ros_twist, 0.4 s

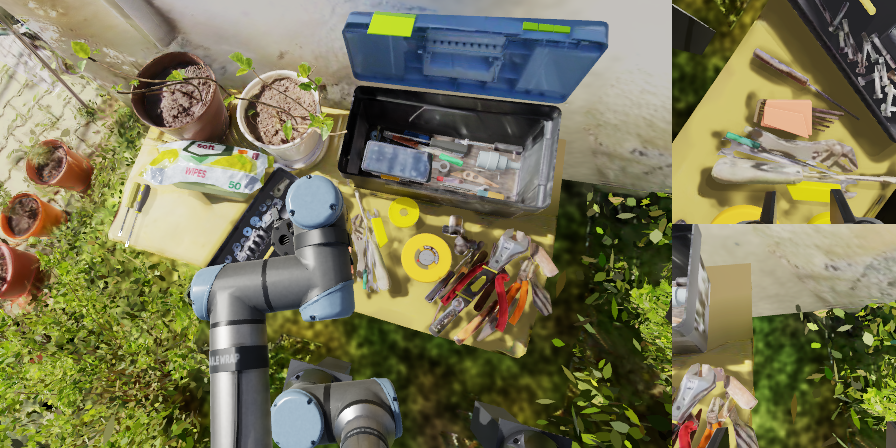R 379 -315 424, 49 1 -87, 1 -100 0, 88. L 369 259 260, -1 -1 -100, 82 57 -1, 34. Camera 255 134 1118, 17 16 -97, 25 -96 -11

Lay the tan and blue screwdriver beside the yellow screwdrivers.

right_twist: {linear: {x: 0.000, y: 0.000, z: 0.000}, angular: {x: 0.00, y: 0.00, z: 0.00}}
right_gripper: {position: 0.088}
left_twist: {linear: {x: 0.160, y: -0.224, z: 0.011}, angular: {x: -0.02, y: 0.07, z: -0.46}}
left_gripper: {position: 0.034}
